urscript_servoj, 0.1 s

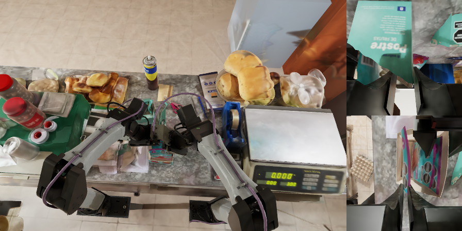R joints 27 82 64 -56 -38 -57, 210 -33 139, -9 64 -76, 99 2 -10, 6. L joints -22 92 64 -55 19 -112, 258 28 106, -1 -35 -94, 100 -3 0, 26. Camera 7 -45 894, 43 1 -90, 5 -100 1
servoj([0.4694, 1.4315, 1.1097, -0.9813, -0.6635, -0.9917]) # right
rq_move(237) # right
servoj([-0.3918, 1.6045, 1.1242, -0.9628, 0.3320, -1.9596]) # left
rq_move(179) # left

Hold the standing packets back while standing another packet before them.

servoj([0.4903, 1.4248, 1.0398, -0.8913, -0.6031, -0.9424]) # right
rq_move(255) # right
rq_move(183) # left
